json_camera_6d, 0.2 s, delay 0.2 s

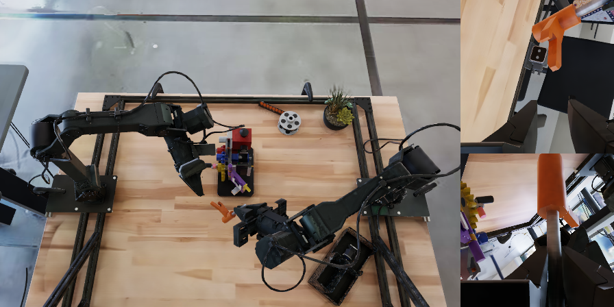R 23 142 815, -70 -24 67, -71 27 -65, 8. L -81 100 843, 39 91 13, 25 3 -97, 17. Camera 1030, 0 -41 -91
{"right": {"position": [0.023, 0.142, 0.815], "rotation": [0.022, 0.933, 0.360, -0.712, 0.267, -0.649], "gripper": 0.008}, "left": {"position": [-0.081, 0.100, 0.843], "rotation": [0.888, -0.407, 0.213, 0.248, 0.035, -0.968], "gripper": 0.017}}

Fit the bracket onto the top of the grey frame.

{"right": {"position": [0.024, 0.119, 0.828], "rotation": [-0.139, 0.986, 0.091, -0.719, -0.037, -0.694], "gripper": 0.000}, "left": {"position": [-0.081, 0.100, 0.843], "rotation": [0.888, -0.407, 0.215, 0.250, 0.035, -0.967], "gripper": 0.017}}
